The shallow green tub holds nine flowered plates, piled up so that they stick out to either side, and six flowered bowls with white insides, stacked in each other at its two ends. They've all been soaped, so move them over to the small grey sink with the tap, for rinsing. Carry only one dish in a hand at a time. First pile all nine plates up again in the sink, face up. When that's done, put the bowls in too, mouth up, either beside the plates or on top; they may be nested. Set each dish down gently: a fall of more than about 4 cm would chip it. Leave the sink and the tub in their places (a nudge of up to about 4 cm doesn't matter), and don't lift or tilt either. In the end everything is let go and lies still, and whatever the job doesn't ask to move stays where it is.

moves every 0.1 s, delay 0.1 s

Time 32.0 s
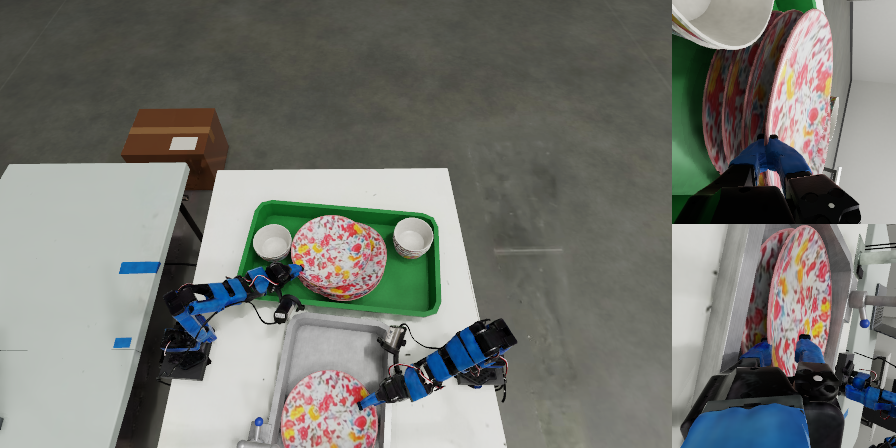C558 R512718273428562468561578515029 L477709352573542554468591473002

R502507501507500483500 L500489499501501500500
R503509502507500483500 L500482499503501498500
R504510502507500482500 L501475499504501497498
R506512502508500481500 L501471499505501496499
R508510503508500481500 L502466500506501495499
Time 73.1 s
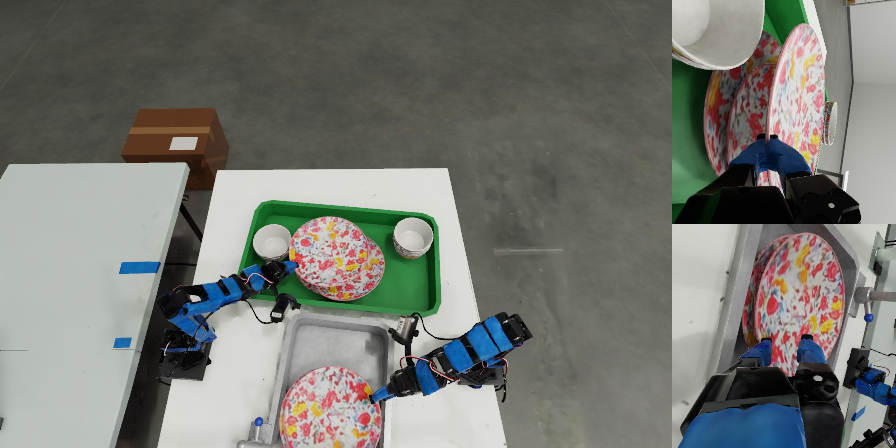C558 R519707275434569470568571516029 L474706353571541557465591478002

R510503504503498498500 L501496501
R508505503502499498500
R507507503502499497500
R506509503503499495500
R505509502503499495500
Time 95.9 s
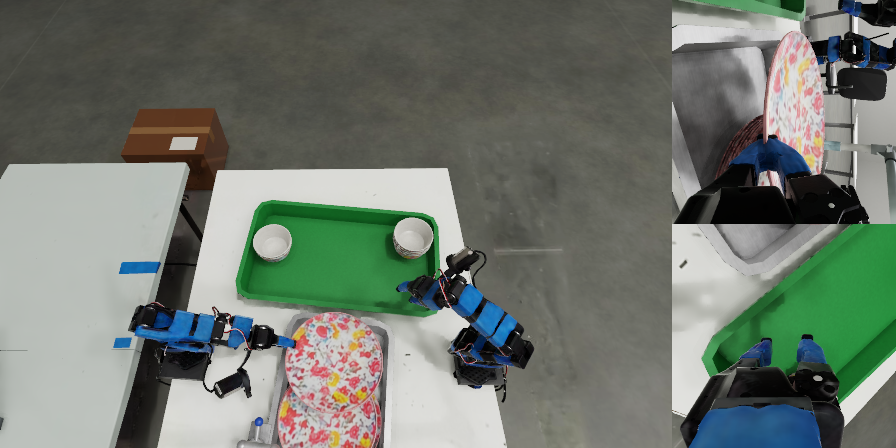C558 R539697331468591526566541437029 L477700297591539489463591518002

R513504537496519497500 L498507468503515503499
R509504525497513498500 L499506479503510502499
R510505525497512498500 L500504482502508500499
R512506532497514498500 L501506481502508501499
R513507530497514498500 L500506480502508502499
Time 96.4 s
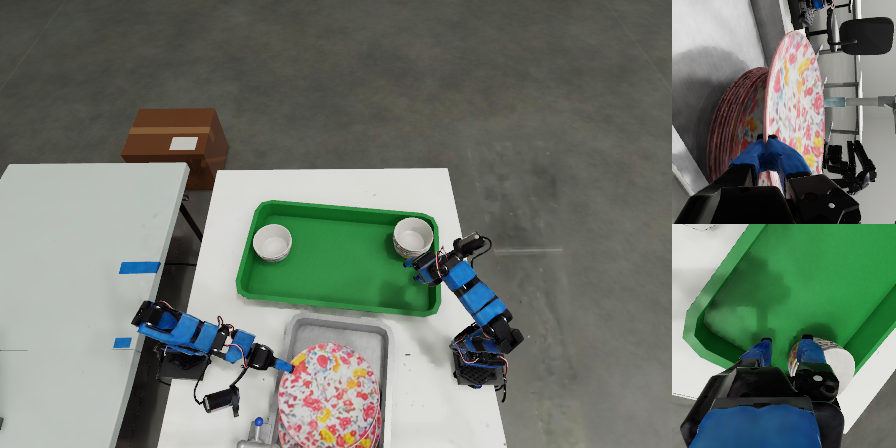C558 R543698343478594527552535422029 L476702286588540474466591525002

R514509529497513499500 L500507486502506502499
R513510528498511499500 L501506490502504501499
R512511525498510499500 L501505492502503501499
R510508521499508500500 L500505494502503501499
R508508517499506500500 L500504497
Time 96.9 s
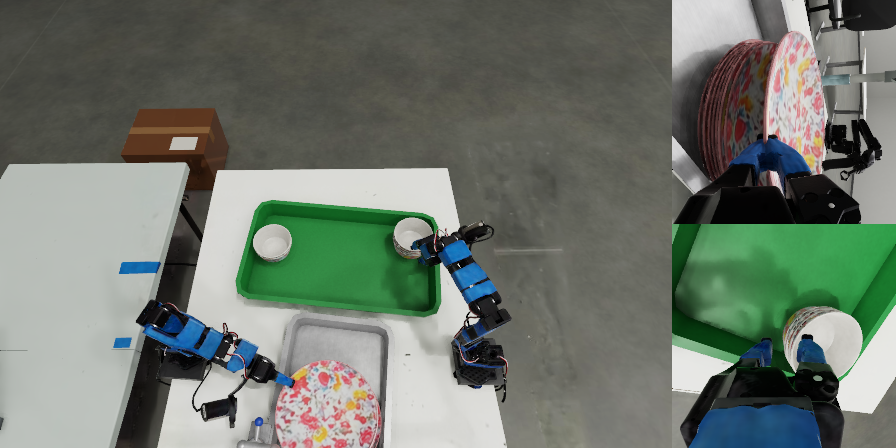C558 R549703356485595526537530412029 L476704280585541467467590529002

R507507514499505500500 L500504499
R506506512500504500500 L501503500
R505505510500503500500 L501502500
R505504509500503500500
R505504509500503500500 L500502500
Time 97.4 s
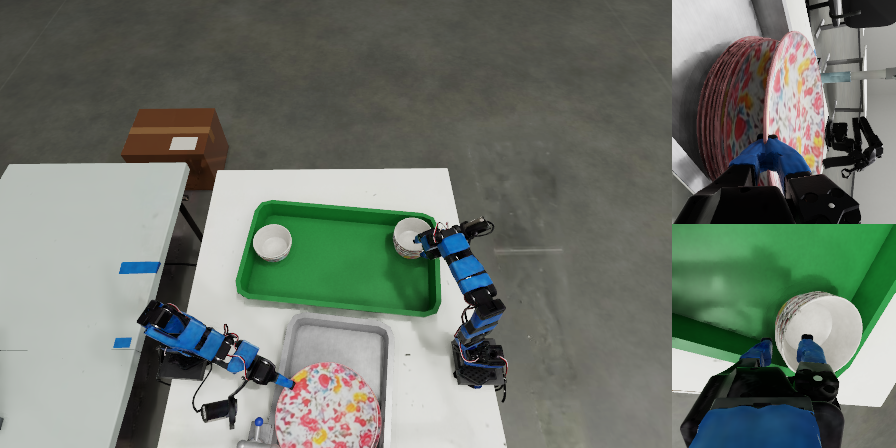C558 R551705361487596525532528410029 L477704279585542467467590530002

R505505508500503500500
R505505507500504500500
R504503506
R502501504
R502501503
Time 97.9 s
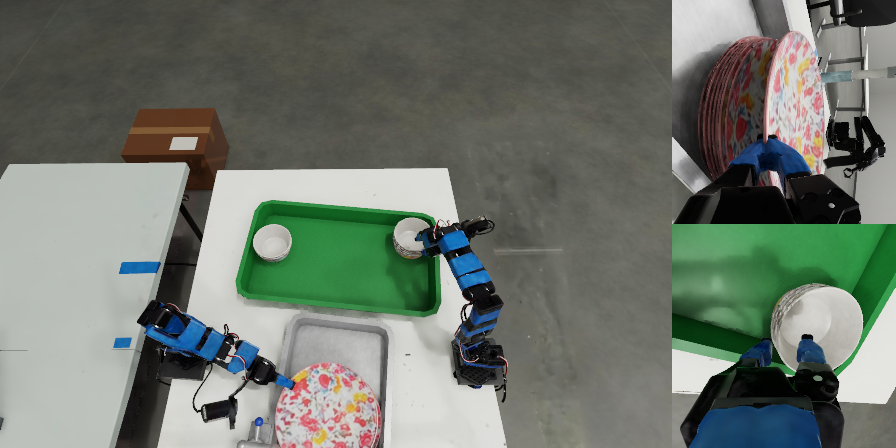C558 R552706363488596525530528409029 L477704279584542467467590530002

R502501503
R501501503
R501501503
R501501502
R501500501
hold
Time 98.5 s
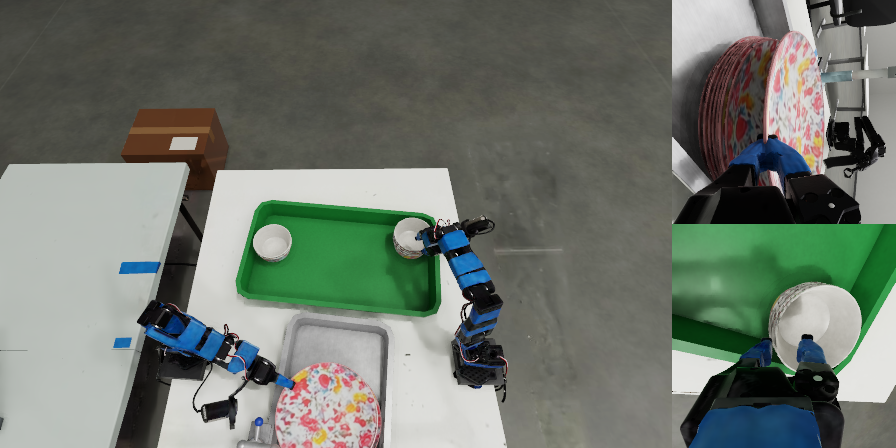C558 R553707363488596526529528409029 L477704279584542467467590530002

hold
L502505499501500501499
L503510497502501503499
L502512498
L501509499
L500511499
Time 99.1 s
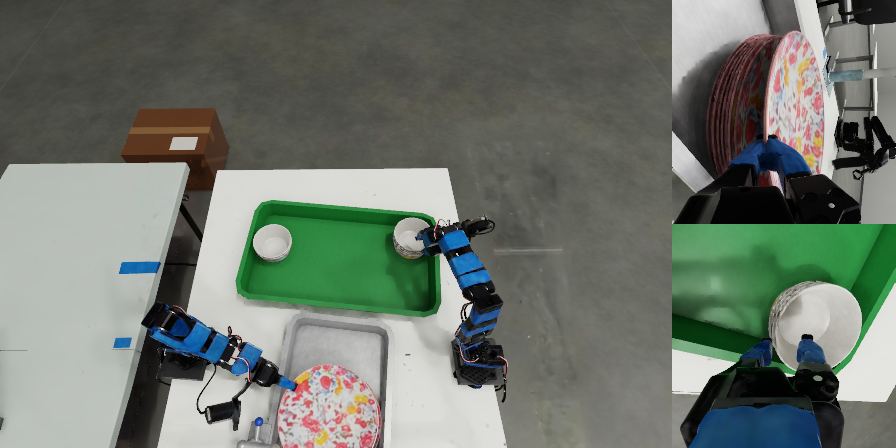C558 R553707364488596526529528408029 L478708279583545467465588532002

L499515500
L497512500501501502514
L496507501501500502513
L496506501505501508526
L497507500509501515518
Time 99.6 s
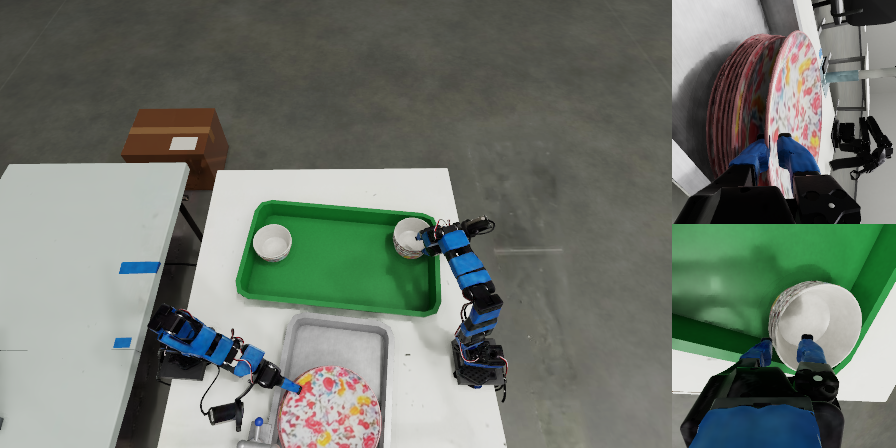C558 R553707364488596526529528408029 L478711279582547467464587534018

R501509500 L498503499509501516511
R501518501 L499501500508501515500
R501516500498500499485 L499501500508501514500
R500509500498500500485 L498503500508502515500
R500505502499500500475 L496506502509502517500
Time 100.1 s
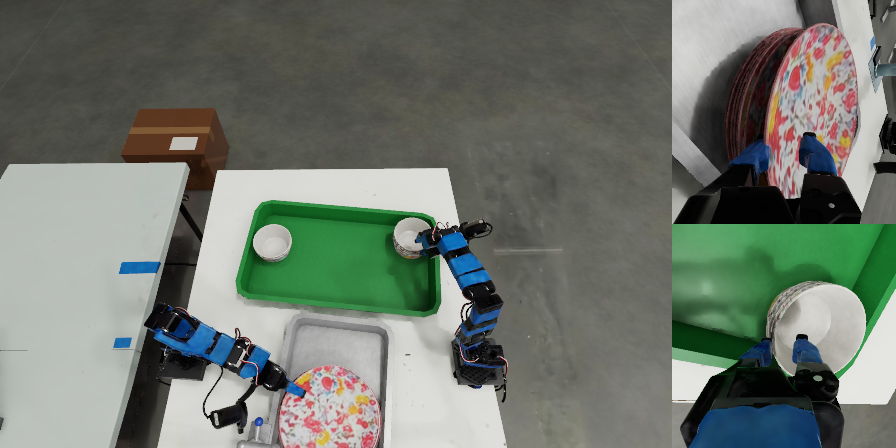C558 R553711365487595528528530409017 L478710278567570474445570546029

R499503503499500500483 L496506503509501517500
R499502501499500500493 L495507504509501517500
R500503499 L494508506509501518500
R500499500 L491506507506499512500
R499494501 L490503509502498505500
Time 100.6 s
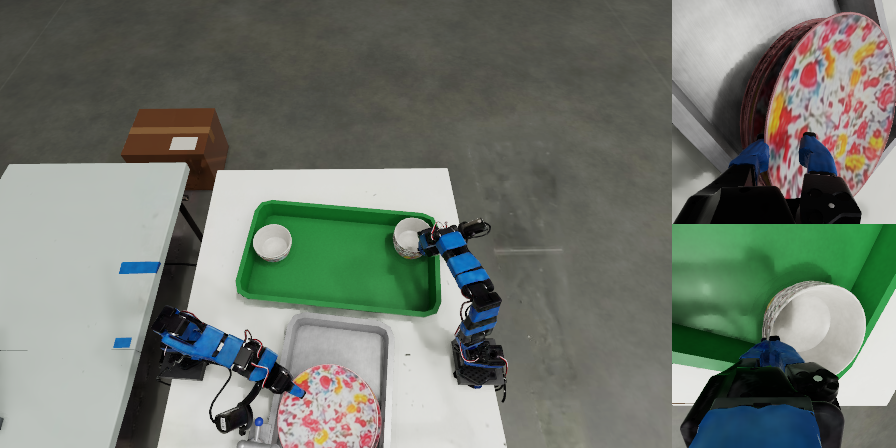C558 R552711366487595527528530409002 L477711279547586483432549555029

R499491502 L487499511501498502500
R499488503 L486495511500498501500
R499491502 L488495510499496501500
R499496501 L489500509499495502500
L490502507499496503500
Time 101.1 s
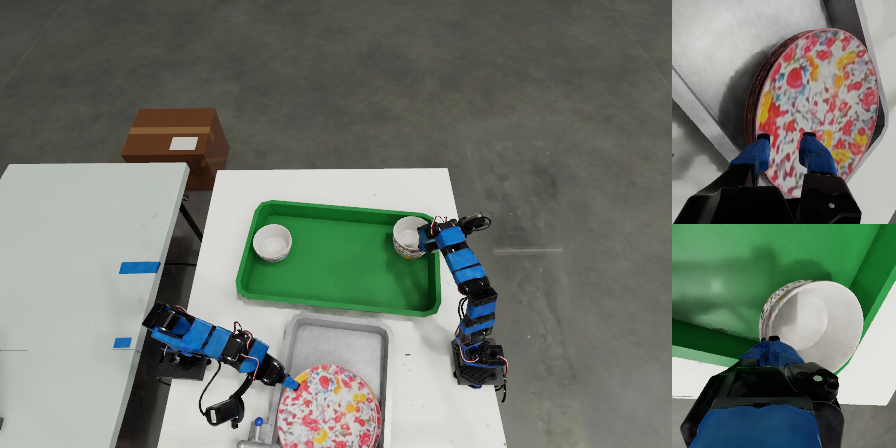C558 R552709367488596525528527408002 L475704282554582481434555552029

L490504507499495503500
L491504507499495503500
L492505507499496503500
L492505506499496503500
L492507506499496505500
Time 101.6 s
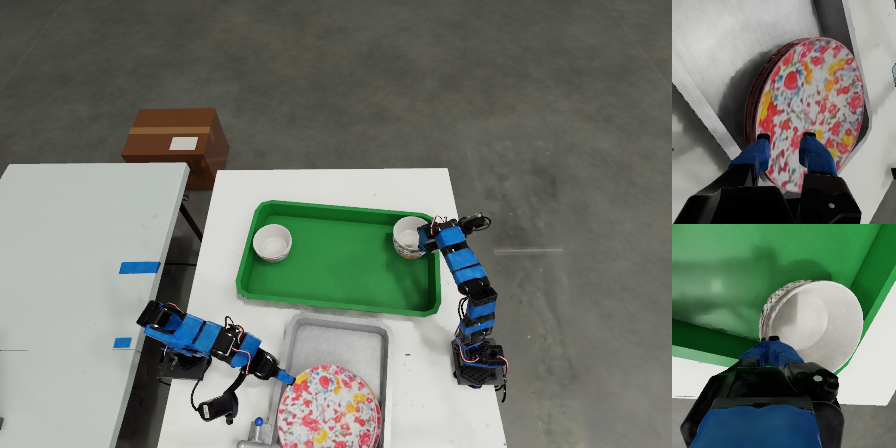C558 R552709367488596525528527408002 L473700284559578480435561545029

L494509504501497505500
L494511504501498506500
L495510503501498506500
L495510503501499506500
L495511503502499506500
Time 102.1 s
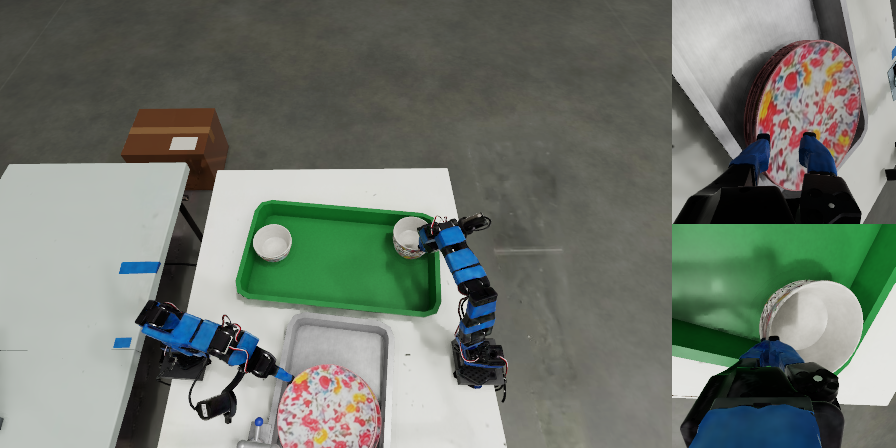C558 R552709367488596524528527408002 L472700284559578480434561544029

L495511503501499506500
L496508503501499504500
L498505501
L499503501
hold
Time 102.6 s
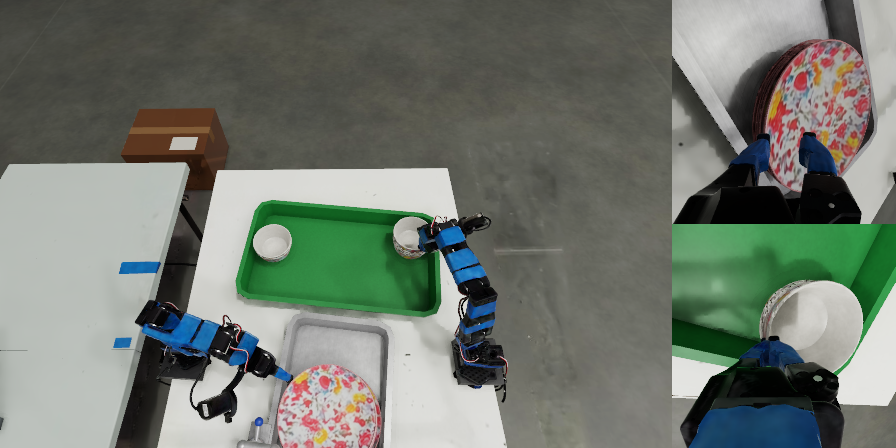C558 R552709367488596524528527408002 L471702285557580482432559544029

hold
R500488500502500501499
R500476499503500501499
R500470499508500502499
R500472497510500503499
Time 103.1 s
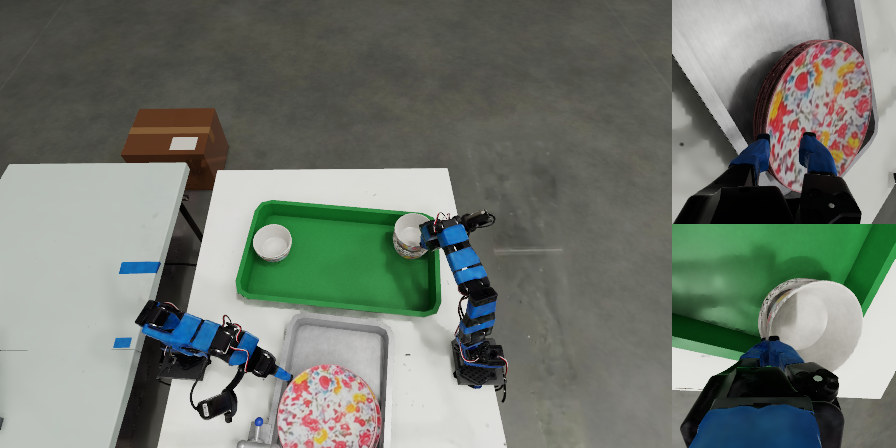C558 R552701366487595529528531409002 L471702285557580482432558544029

R501484497506500502499
R500495498
hold
hold
hold
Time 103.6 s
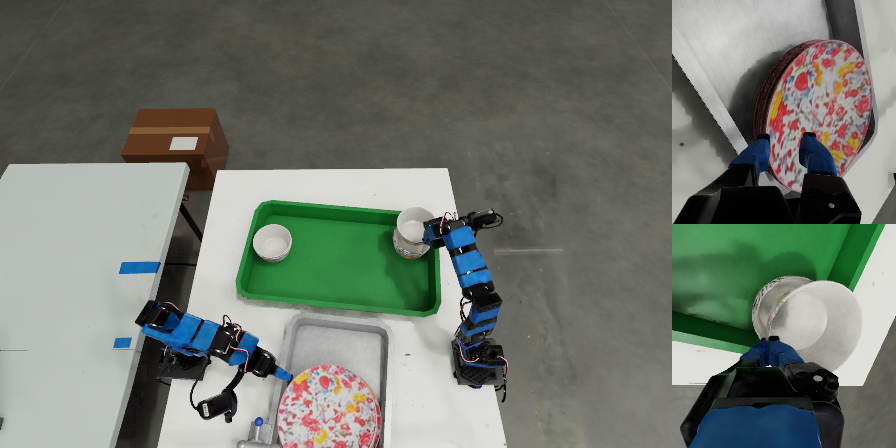C558 R553697365486593533527536411002 L471702285557580482432558544029

hold
R491498488499495500499 L499501506500497501500
R483495475499490500499 L498500510500495501500
R485494481501491500499 L498500508500496501500
R484496480501490500499 L499499511499494501500
R482498474501488500499 L499500516500492502500
